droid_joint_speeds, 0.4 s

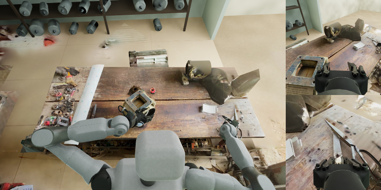R joints 65 -17 -112 101 113 -19 49, 410 -678 11, 45 -46 -77, -72 -70 0, 24. L joints 116 39 -110 -135 -138 28 -42, 392 -32 332, 58 -58 -57, -71 -71 -1, 62. Camera -96 3 1285, 55 1 -84, -3 -100 -3

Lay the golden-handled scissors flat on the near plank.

[-0.05, -0.14, 0.10, 0.13, -0.07, -0.05, 0.06, 1.00, 0.00, 0.00, 0.00, 0.00, 0.00, 0.00, 0.00, 0.31]
